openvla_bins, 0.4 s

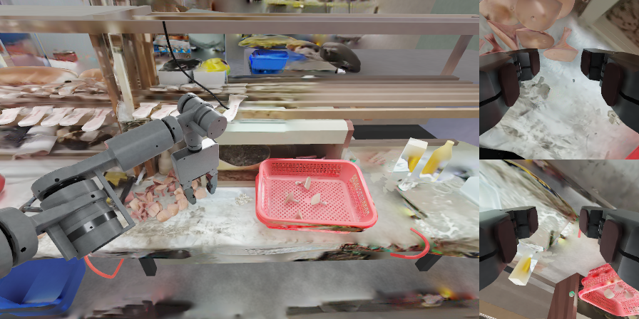R 773 174 582, 1 52 85, -84 46 -27, 74. L -157 147 940, -6 65 75, 83 -39 40, 75. Base. Camera 701, 1 -80 -60

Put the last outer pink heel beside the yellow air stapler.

128 128 128 128 128 128 185 126 126 130 128 128 128 193 128 128 128
